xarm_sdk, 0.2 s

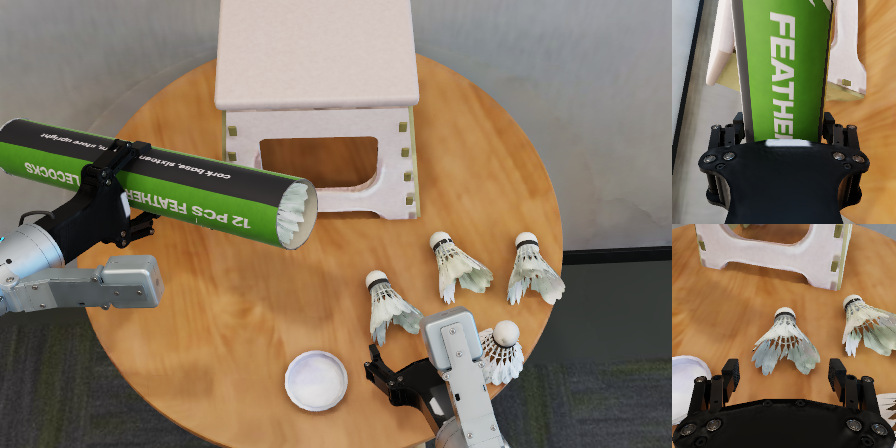R 467 -67 56, 82 29 -50, 34 -94 0, 70. L 610 215 151, 78 -52 -36, -47 -10 -87, 67. Camera 157 4 859, 50 1 -87, 1 -100 -1
right.set_servo_cartesian([467.4, -67.4, 55.9, -179.6, -60.1, 19.3])
right.set_gripper_position(838)
left.set_servo_cartesian([610.2, 214.7, 151.4, -112.4, -19.0, -116.0])
left.set_gripper_position(809)

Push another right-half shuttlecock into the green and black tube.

right.set_servo_cartesian([466.2, -68.2, 54.0, -179.5, -59.9, 19.2])
right.set_gripper_position(850)
left.set_servo_cartesian([609.9, 214.5, 151.2, -112.4, -19.0, -116.0])
left.set_gripper_position(309)
